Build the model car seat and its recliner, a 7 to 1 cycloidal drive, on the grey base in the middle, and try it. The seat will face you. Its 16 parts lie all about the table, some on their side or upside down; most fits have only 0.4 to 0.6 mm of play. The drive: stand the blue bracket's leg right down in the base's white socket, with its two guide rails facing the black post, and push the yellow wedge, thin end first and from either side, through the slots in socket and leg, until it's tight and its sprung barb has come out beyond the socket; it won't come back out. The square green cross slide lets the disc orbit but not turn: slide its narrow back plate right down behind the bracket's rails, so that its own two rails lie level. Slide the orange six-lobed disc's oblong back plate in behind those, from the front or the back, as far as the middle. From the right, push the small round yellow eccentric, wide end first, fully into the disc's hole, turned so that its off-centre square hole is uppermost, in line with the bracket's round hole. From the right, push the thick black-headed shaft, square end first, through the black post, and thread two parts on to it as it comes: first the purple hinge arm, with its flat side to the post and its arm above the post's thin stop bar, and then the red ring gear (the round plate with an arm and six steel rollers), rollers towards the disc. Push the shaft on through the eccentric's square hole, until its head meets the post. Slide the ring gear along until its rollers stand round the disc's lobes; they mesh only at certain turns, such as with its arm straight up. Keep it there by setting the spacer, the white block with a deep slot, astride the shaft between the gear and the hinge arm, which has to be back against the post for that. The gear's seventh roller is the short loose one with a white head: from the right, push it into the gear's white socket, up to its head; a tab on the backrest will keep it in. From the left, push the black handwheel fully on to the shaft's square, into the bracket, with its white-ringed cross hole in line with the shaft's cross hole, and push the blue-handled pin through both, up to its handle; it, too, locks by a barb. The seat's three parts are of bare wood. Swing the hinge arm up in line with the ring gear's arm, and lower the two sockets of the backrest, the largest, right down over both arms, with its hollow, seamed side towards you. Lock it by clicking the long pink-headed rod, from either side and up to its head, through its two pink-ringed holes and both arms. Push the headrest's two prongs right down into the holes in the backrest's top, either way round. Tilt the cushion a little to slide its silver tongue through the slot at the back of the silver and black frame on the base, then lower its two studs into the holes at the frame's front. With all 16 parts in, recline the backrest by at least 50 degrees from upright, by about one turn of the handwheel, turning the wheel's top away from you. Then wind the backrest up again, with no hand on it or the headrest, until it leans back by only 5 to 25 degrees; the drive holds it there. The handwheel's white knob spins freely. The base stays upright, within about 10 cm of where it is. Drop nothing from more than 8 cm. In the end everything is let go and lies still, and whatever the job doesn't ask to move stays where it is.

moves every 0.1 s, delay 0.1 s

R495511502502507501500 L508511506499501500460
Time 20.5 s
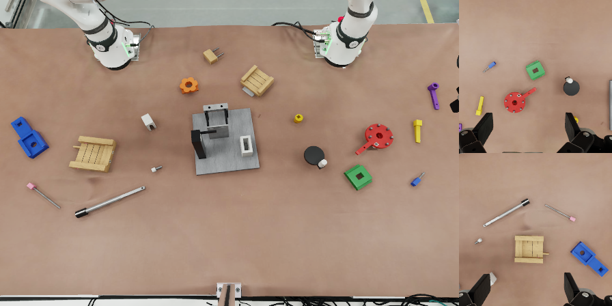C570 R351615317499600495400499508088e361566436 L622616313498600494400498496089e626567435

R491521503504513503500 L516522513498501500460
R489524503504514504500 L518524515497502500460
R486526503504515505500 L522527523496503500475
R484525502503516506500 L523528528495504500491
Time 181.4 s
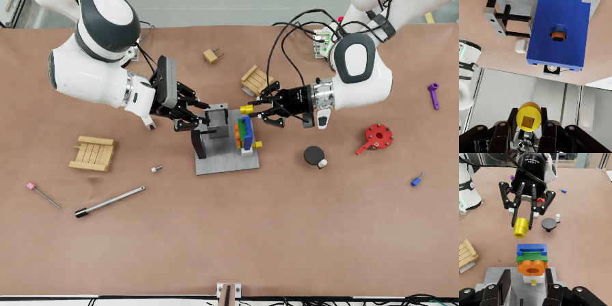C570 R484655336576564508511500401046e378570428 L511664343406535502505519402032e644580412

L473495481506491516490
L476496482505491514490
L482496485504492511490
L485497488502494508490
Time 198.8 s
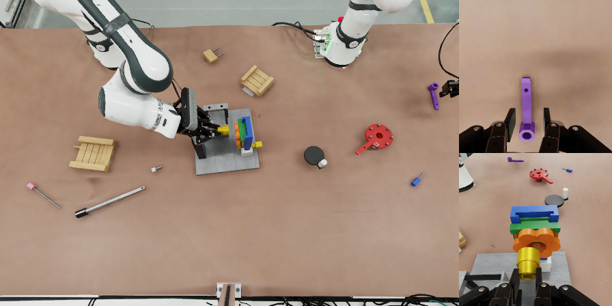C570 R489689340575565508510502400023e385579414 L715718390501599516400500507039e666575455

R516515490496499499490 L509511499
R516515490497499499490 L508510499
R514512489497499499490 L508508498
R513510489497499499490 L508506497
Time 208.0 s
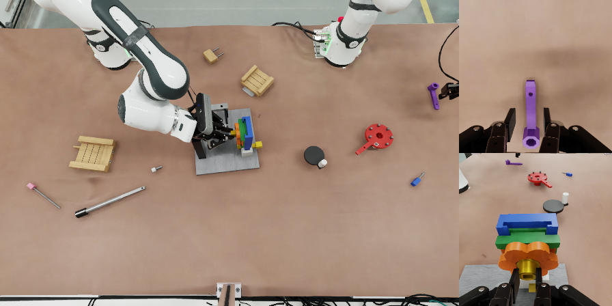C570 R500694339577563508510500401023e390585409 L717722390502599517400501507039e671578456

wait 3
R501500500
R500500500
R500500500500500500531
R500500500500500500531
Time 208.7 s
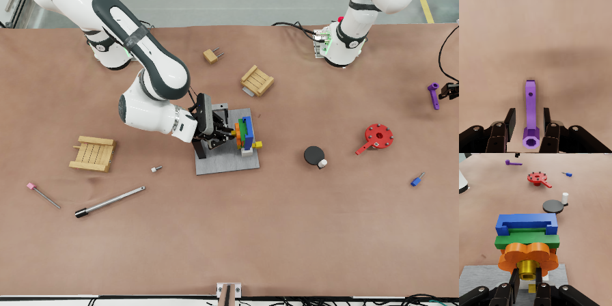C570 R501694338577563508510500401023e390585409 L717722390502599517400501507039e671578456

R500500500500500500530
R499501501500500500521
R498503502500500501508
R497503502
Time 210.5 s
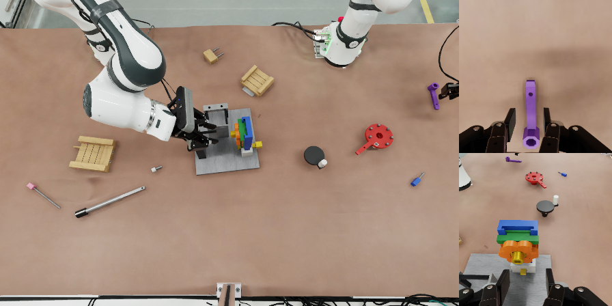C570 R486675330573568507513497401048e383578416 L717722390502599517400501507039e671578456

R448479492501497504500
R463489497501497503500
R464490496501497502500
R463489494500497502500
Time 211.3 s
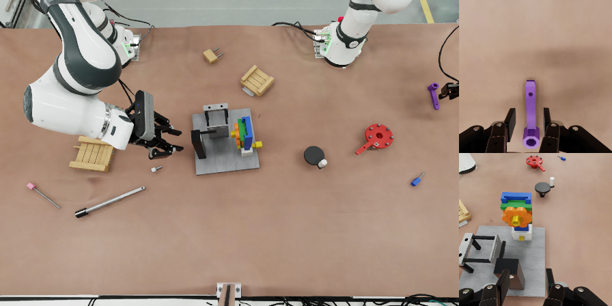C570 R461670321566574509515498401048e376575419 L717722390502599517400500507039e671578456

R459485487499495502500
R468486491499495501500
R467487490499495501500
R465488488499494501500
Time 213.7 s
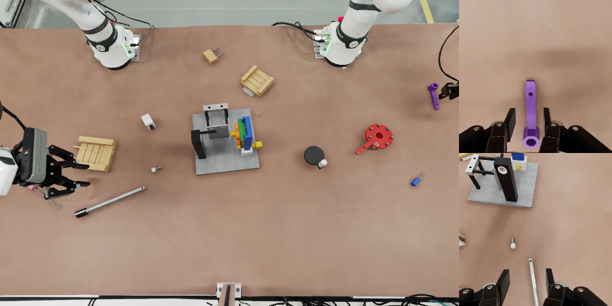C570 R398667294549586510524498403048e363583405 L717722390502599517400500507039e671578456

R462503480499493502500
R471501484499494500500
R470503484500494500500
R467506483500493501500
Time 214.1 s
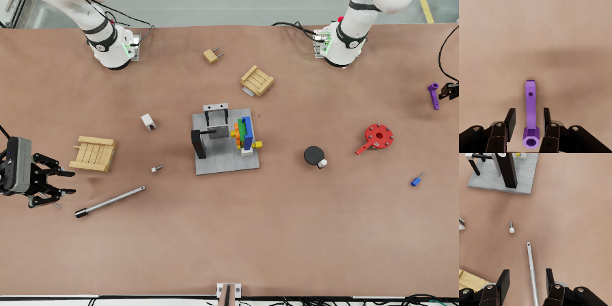C570 R388669290546588510526498404048e361587401 L717722390502599517400500507039e671578456

R462508481499493502500
R472506484499493501500
R472510484499493500500
R471514484500493501500
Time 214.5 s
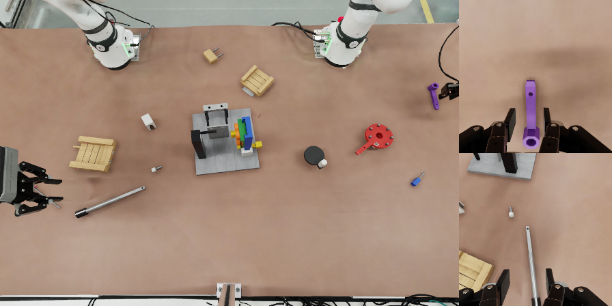C570 R378672285543590511528498404048e358592396 L717722390502599517400500507039e671578456

R466518483499493501500
R474513486500494500500
R476518487499494501500
R477523488499493501500
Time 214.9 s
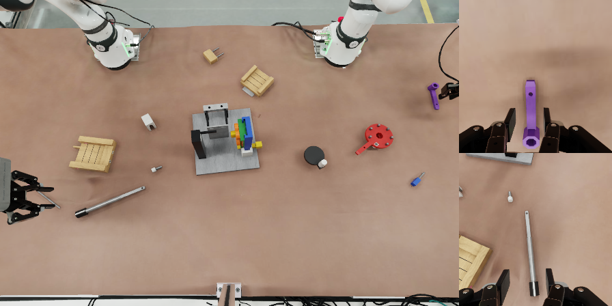C570 R369678281540591511530498405048e355598391 L717722390502599517400500507039e671578456

R476529488499493502500
R483522490499494501500
R486527490499494501500
R487531490498494501500
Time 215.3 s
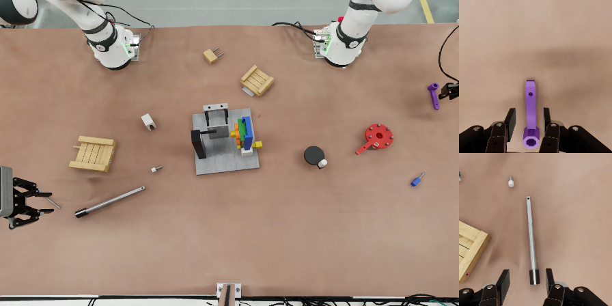C570 R363687279537592513532500405048e354604387 L717722390502599517400500507039e671578456

R487537490497494502500
R490529492497494501500
R490531493498494502500
R490533494498494502500
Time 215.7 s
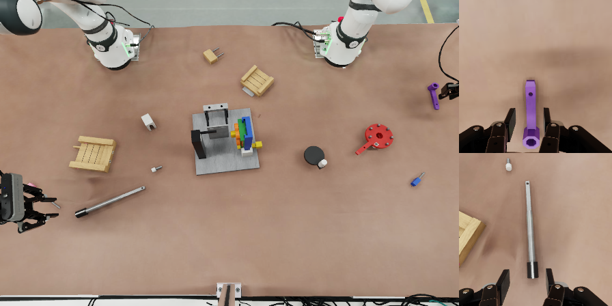C570 R359698277534593512534500406048e353609385 L717722390502599517400500507039e671578456

R490537493498494502500
R492530494498495502500
R494529494498495501500
R495524495498495501500
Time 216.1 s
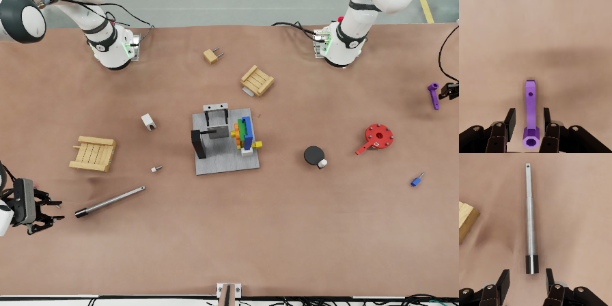C570 R357708276531594512536500407048e353613383 L717722390502599517400500507039e671578456

R496521495498495501500
R497519496498495501500
R497515496499495501500
R499513497499495501500
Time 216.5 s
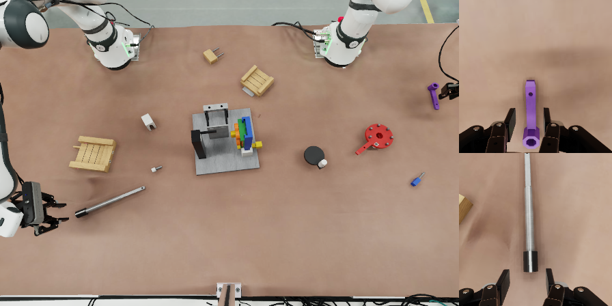C570 R356716275530595512537500407048e353616382 L717722390502599517400500507039e671578456

R500510498499495500500
R501509497499496500500
R501508498499496500500
R501508498499496500500
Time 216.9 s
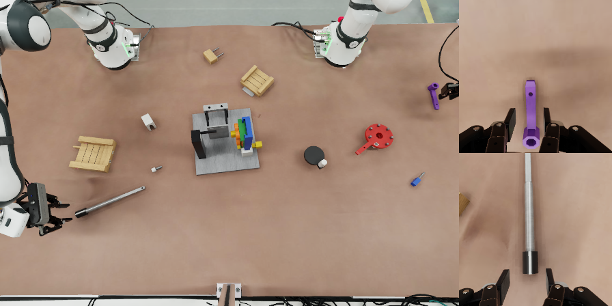C570 R356719275529595512537501407048e353618381 L717722390502599517400500507039e671578456

R501508499499496499500
R500505499499496499500
R500503499499496499500
R500501499499496499500
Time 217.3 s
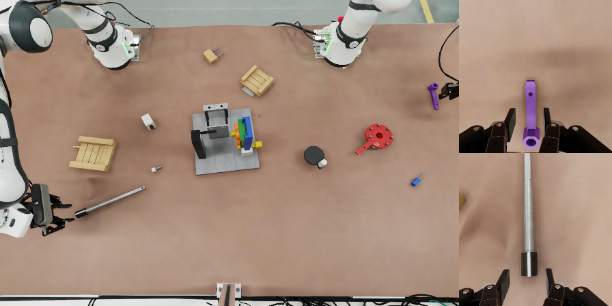C570 R357721275529595512538501407048e354619381 L717722390502599517400500507039e671578456

R500499499499496499500
hold
hold
hold
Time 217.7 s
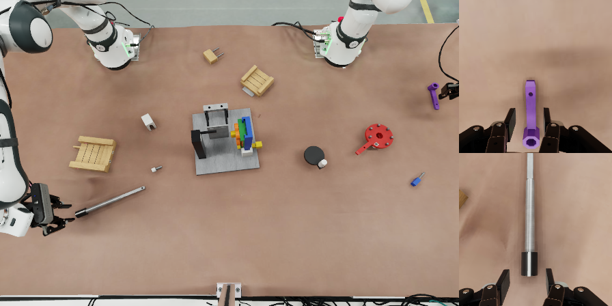C570 R356722275528595512540500409048e354619381 L717722390502599517400500507039e671578456

hold
hold
hold
hold
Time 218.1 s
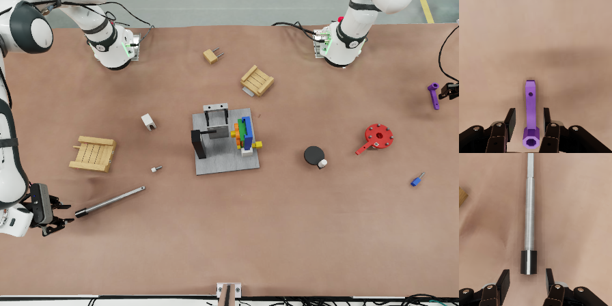C570 R356721275528595512541499409048e354619380 L717722390502599517400500507039e671578456

hold
hold
hold
hold
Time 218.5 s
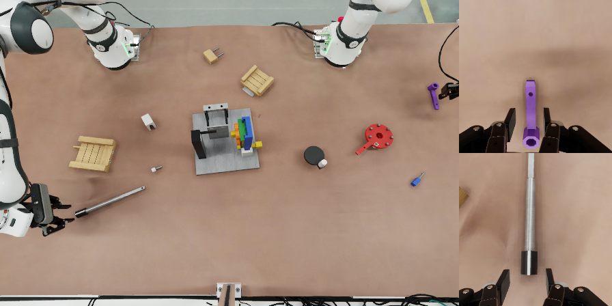C570 R356722275528595513541500409048e354620380 L717722390502599517400500507039e671578456

hold
hold
hold
hold
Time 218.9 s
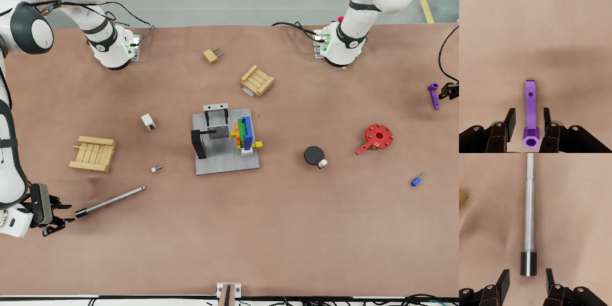C570 R357721275529595512541499409048e354620380 L717722390502599517400500507039e671578456

R501507502
R503514503499501500500
R505520504
R506523503
R505519503
R505516503
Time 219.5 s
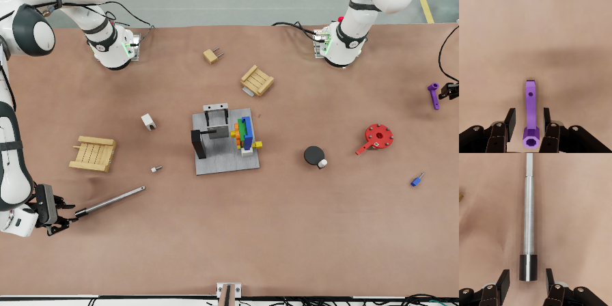C570 R358726276529595513540500409048e354621380 L717722390502599517400500507039e671578456

R504512503
R504511503
R504509503
R504510503
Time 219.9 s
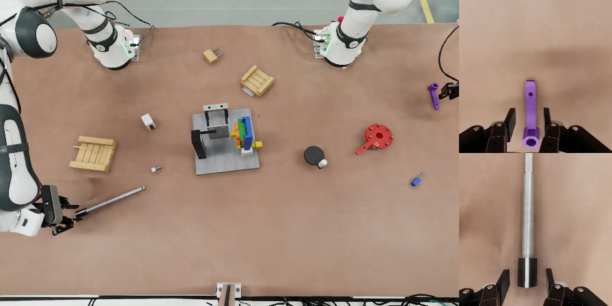C570 R358730276529595513540500409048e355622379 L717722390502599517400500507039e671578456

R505510503
R504509502
R504508502
R503505502
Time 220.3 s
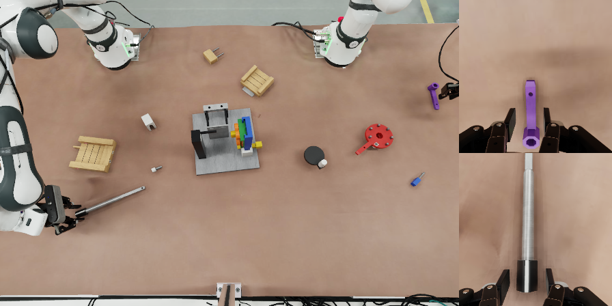C570 R359732276529595513540500409048e355623379 L717722390502599517400500507039e671578456

R503503501
R503502501
R503502501
R503502501
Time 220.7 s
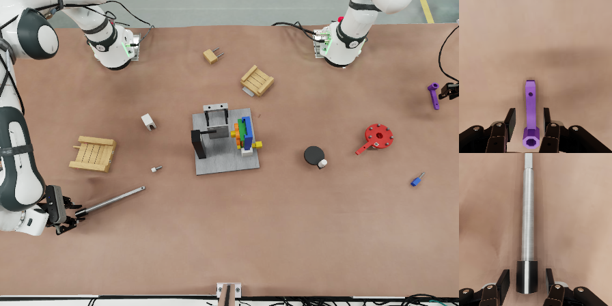C570 R359733276529595513540500408048e355623379 L717722390502599517400500507039e671578456

R503501502
R503499503
R501497504
R500495503
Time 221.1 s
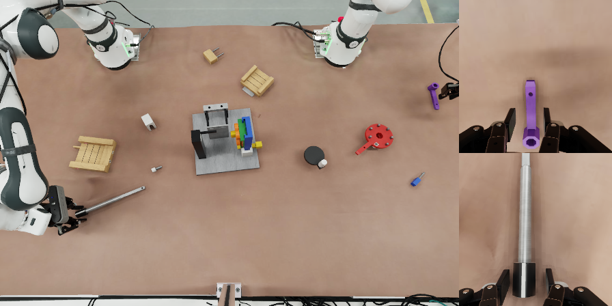C570 R360734276529595511540499408048e355623379 L717722390502599517400500507039e671578456

R499494503
R499495502
R499497502
hold
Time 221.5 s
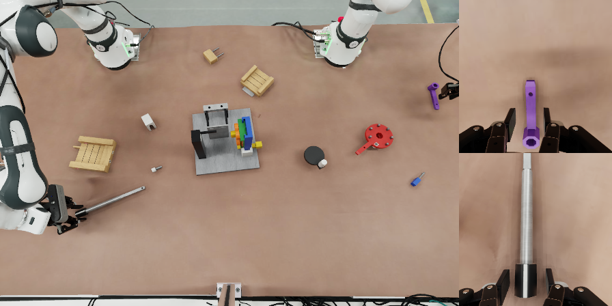C570 R360733277529595511540499408048e355622380 L717722390502599517400500507039e671578456

hold
hold
hold
hold
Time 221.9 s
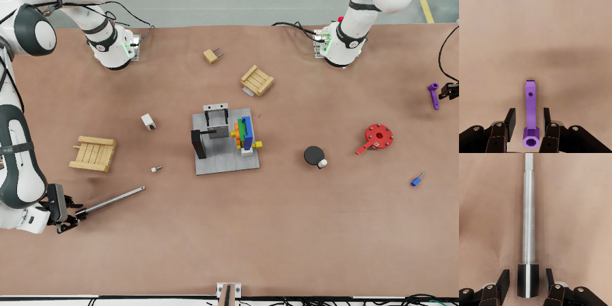C570 R360733277529595511540499408048e355621380 L717722390502599517400500507039e671578456

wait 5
R500501498500500501460
R500501498500500501460
R500501499500500501460
R500501499500500501470
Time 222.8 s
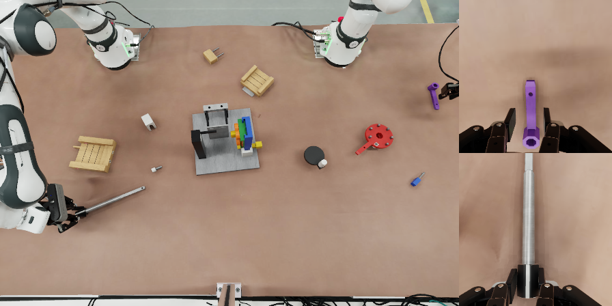C570 R360733277529595511540499408028e355621380 L717722390502599517400500507039e671578456

R500501499500500501474
R499501499500500501474
R500501499500500501474
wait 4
R498501499
R498501499
R498501499
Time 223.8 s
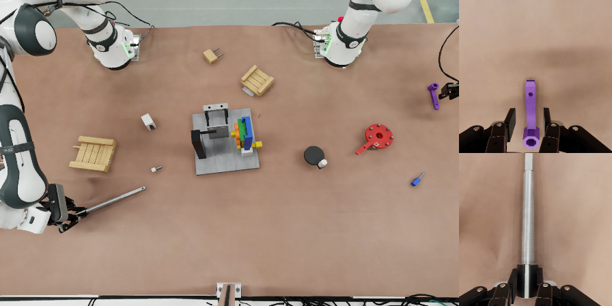C570 R360733277529595511540498408026e355621380 L717722390502599517400500507039e671578456

R498501499
R498501499
R498501499
R498501499
R498501499
R498501499
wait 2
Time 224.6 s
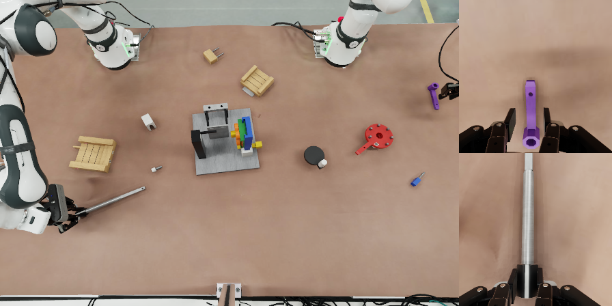C570 R360733277529595511540499408026e355621380 L717722390502599517400500507039e671578456

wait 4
R500486502
R501471503
R511459517501502499490
R523448532501505498490
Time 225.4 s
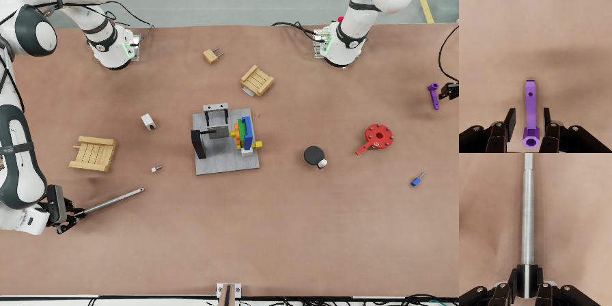C570 R359731275528596510539498408026e355620380 L717722390502599517400500507039e671578456

R531447546502506498490
R536451555502506498490
R536458558501506497490
R535463559501506497490
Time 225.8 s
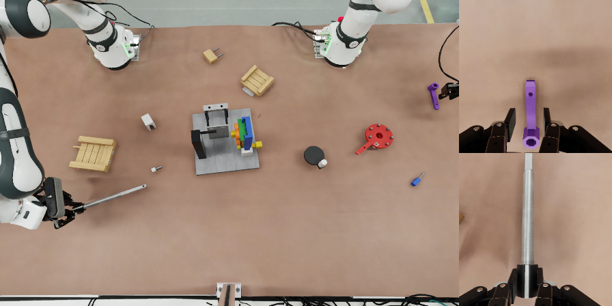C570 R365721281527596510535500406026e358609385 L717722390502599517400500507039e671578456

R535467559500507496490
R535468557500507495490
R536468557499507495490
R537467557499507495490
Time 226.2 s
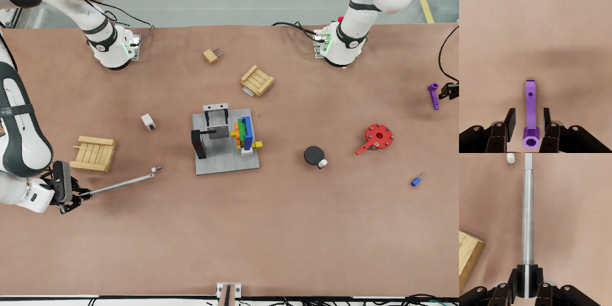C570 R372714292526596510530501405026e361595393 L717722390502599517400500507039e671578456

R536467556499508495490
R536467556499508495490
R536466557499508495490
R534468556499507495490
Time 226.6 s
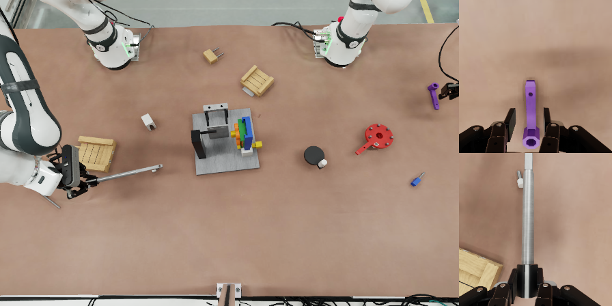C570 R380708302527596508524502403026e364585402 L717722390502599517400500507039e671578456

R535468556498507495490
R535468556498508495490
R535470555498508495490
R526476545498506495490
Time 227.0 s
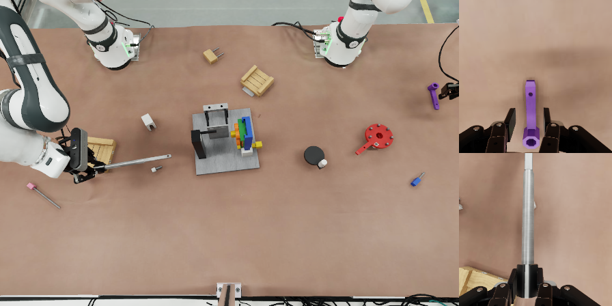C570 R388701312529596507518501402026e366577412 L717722390502599517400500507039e671578456

R525479540498505496490
R524483535499504496490
R525485532499504496490
R525486530498504496490
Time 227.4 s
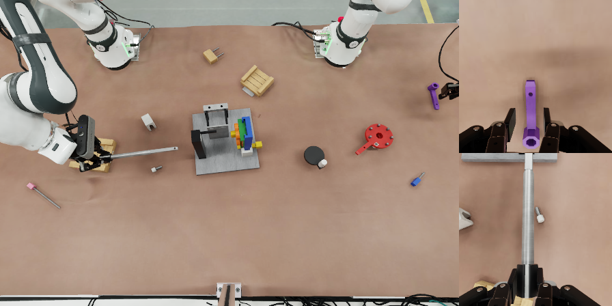C570 R394697319529595506515501401026e367573419 L717722390502599517400500507039e671578456

R521487528498503496490
R519488525498503496490
R517489523498502496490
R517490521498502496490
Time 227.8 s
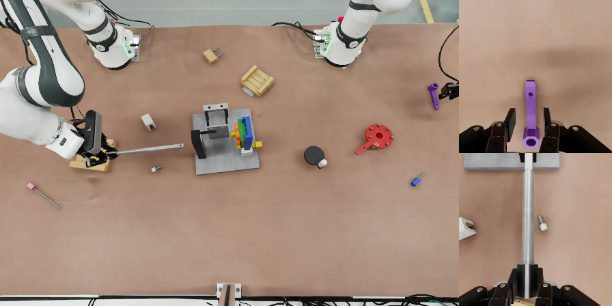C570 R399696322529596505514501401026e368572422 L717722390502599517400500507039e671578456

R517490520499502496490
R517490519499502496490
R517490519499502496490
R514490518498502496490
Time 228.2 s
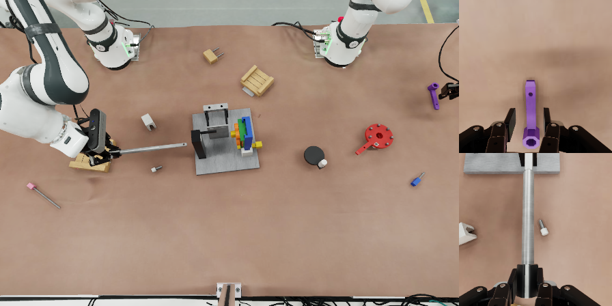C570 R402696323529596505514501401026e368572422 L717722390502599517400500507039e671578456

R511490517498502496490
R508491517498502496490
R507491518499502496490
R507491518499502496490
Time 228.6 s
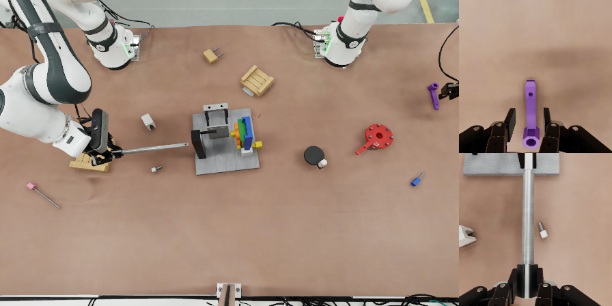C570 R403696323529596505514501401026e368572422 L717722390502599517400500507039e671578456

R507491518499502496490
R505492517499501496490
R502494516
R500497513
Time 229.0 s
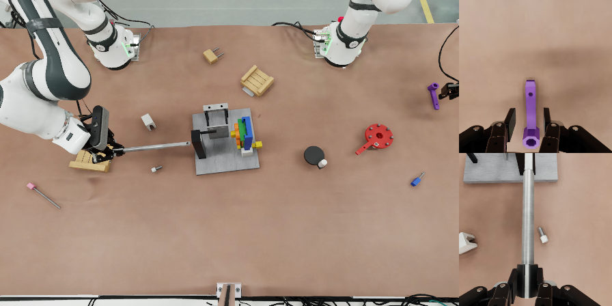C570 R405694325532595503511500401026e368571425 L717722390502599517400500507039e671578456

R498500508
R498502503
R499502499
R500502497
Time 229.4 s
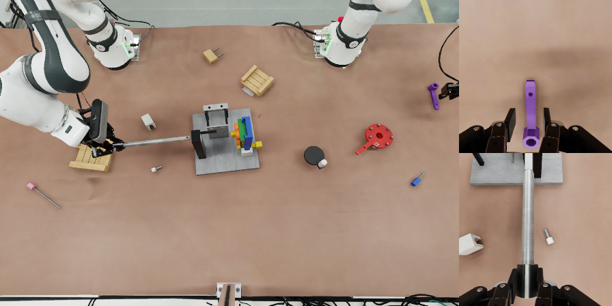C570 R405693328533594503512499401026e368569428 L717722390502599517400500507039e671578456

R500501496
R501501496
R501501496
R501501496
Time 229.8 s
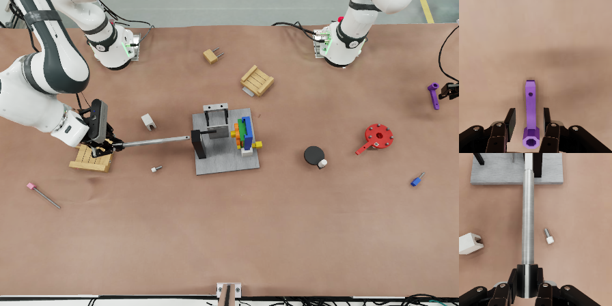C570 R404693328533594503512499401026e368569428 L717722390502599517400500507039e671578456

R501501496
R501501496
R501501496
R503502497
R504503498
R504504499
R504503499
R503502499
